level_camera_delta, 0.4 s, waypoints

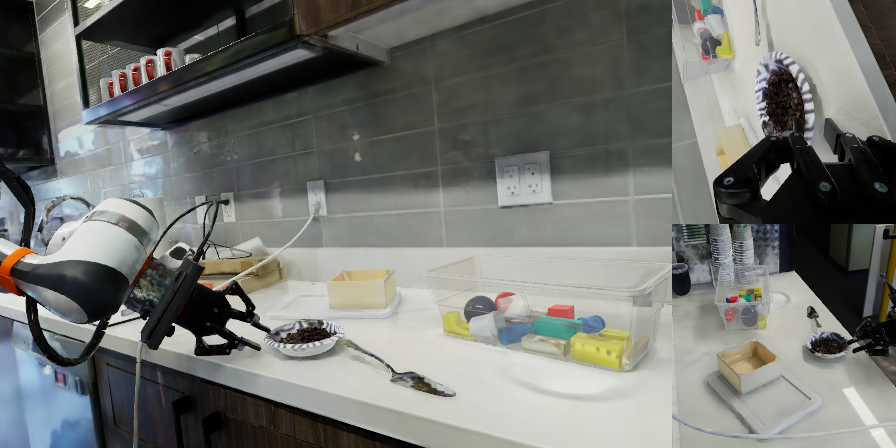R -155 229 733, 78 57 25, -55 82 -17, 30. Camera 266, -1 6 100, 100 9 0

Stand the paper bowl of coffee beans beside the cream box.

R531518508500500499499
